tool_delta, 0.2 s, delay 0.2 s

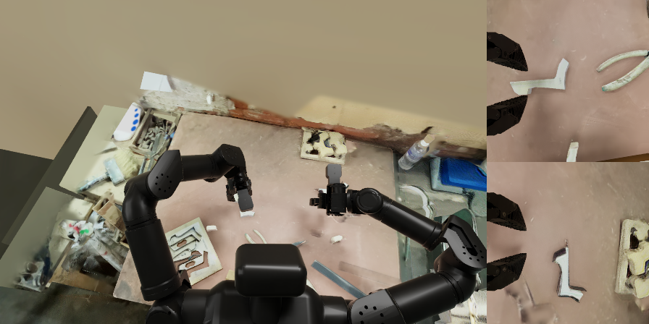R 295 1087 427, 3 94 33, 100 0 -8, 38. L -31 1109 460, 1 100 0, -97 1 -25, 40. Camera 1176, -1 87 50, 100 1 0

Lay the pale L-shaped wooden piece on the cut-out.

R500500500500500500501 L514501537500500499499
